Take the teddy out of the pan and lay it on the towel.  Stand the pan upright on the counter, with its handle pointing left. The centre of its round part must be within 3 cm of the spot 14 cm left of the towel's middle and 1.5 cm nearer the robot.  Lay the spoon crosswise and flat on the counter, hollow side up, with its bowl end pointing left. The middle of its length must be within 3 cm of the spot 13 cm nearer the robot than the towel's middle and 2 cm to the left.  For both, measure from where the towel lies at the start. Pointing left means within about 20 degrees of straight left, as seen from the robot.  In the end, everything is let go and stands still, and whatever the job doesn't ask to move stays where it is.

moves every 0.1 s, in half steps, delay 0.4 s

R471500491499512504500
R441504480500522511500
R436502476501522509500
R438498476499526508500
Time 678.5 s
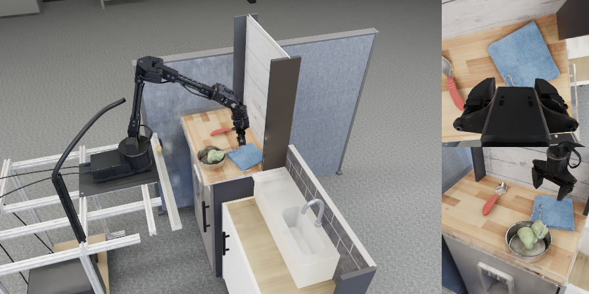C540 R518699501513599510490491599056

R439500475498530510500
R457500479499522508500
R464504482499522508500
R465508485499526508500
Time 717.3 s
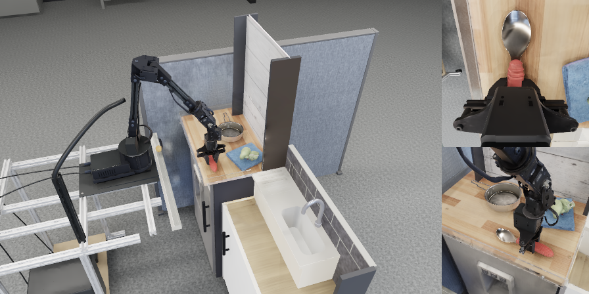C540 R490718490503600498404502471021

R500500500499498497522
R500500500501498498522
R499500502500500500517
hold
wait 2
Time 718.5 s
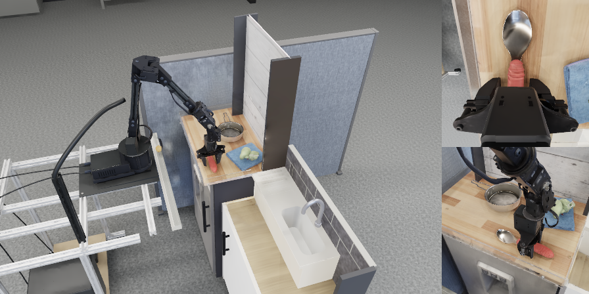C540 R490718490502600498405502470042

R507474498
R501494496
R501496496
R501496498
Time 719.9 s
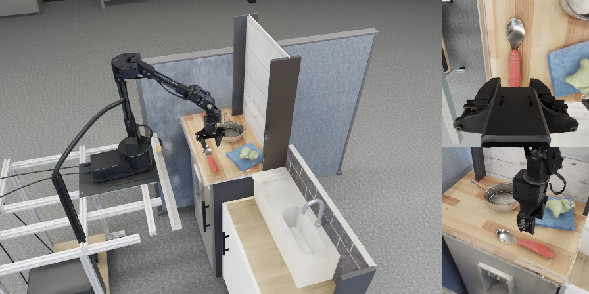C540 R490699490503600499404503471042

hold
hold
hold
hold
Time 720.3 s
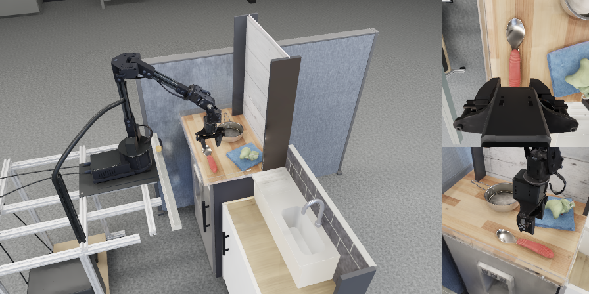C540 R490699490503600499404503471042

hold
hold
hold
hold
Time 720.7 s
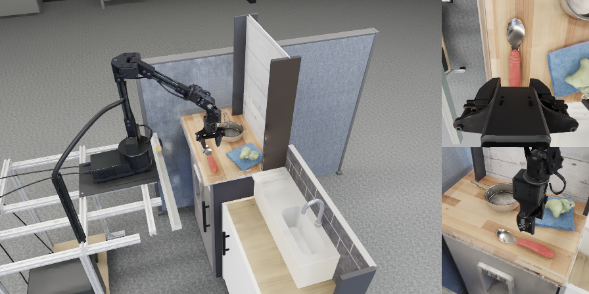C540 R490699490503600499404503471042

done
